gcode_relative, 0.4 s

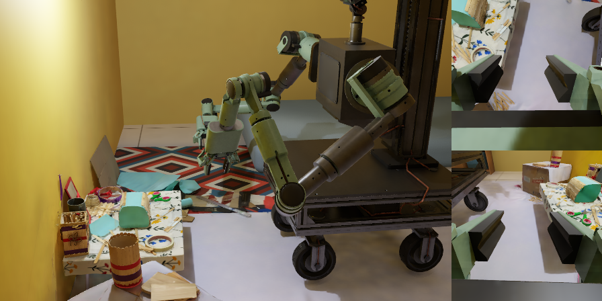R 506 -367 140, 9 95 -31, 100 -9 0, 48. L 539 235 279, 8 -50 -86, -98 -17 0, 47. Base. Head 0 34. Camera 706 1695 876, -12 -93 -34, -99 13 0

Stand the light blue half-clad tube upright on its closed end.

T1 G91 G1 X0.0 Y0.0 Z0.0 A0.0 B0.0 C0.0 S49.8
T2 G91 G1 X0.0 Y0.0 Z0.0 A0.0 B0.0 C0.0 S49.7
M100 (base) 19.8 4.4 0.0
